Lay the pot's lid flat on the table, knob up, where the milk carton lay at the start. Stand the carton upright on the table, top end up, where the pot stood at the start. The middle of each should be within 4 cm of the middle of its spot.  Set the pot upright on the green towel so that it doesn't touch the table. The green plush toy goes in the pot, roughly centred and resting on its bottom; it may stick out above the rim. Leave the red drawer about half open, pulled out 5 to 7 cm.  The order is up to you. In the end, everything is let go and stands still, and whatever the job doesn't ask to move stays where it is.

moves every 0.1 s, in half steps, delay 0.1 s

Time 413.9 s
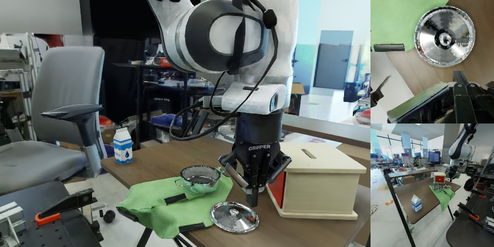C515 R529564348499600500597501524000e446421319

R494502506500502500534
R493504512500502502534
R485510525500504504531
R482516535502506506522
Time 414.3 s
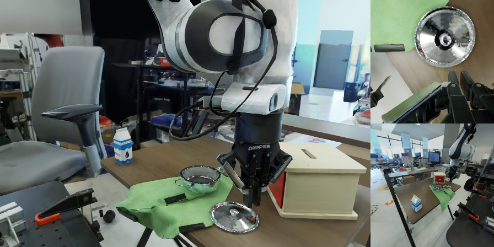C515 R529564349499600500597501524017e446421319

R482516535500508506513
R483518533500508506500
R487518529498508506500
R489518527498508506500
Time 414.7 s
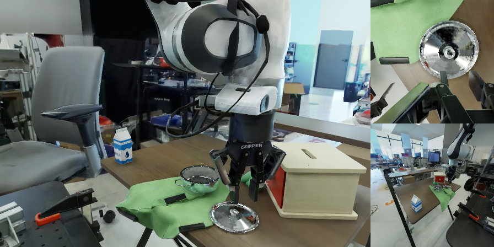C515 R526565353497600501597503523034e446422320

R491518522498508506500
R491518522500508504500
R495514516500506504500
R493514516498506504500
